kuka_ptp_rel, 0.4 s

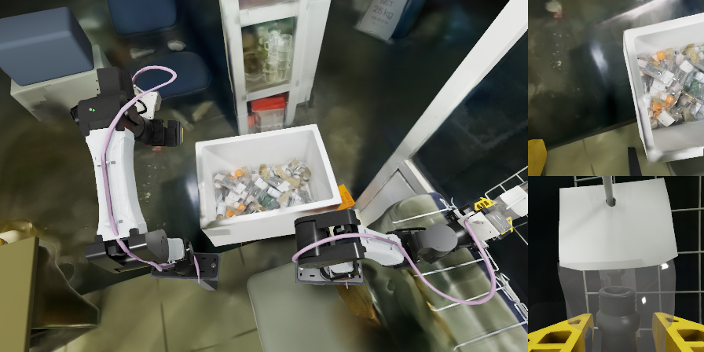R joints -86 60 20 61 -22 9, 84 -547 641, 44 -84 32, -89 -46 -1, 35. L joints 14 76 98 -84 5 11, 270 275 641, 48 3 -87, 3 -100 -1, 94. Camera -155 -16 1212, 48 1 -88, 3 -100 1

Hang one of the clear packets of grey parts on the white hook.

R: PTP_REL {A1 -0.01, A2 -0.26, A3 -0.07, A4 0.12, A5 -0.05, A6 -0.26}
R: GRIP(70.0)
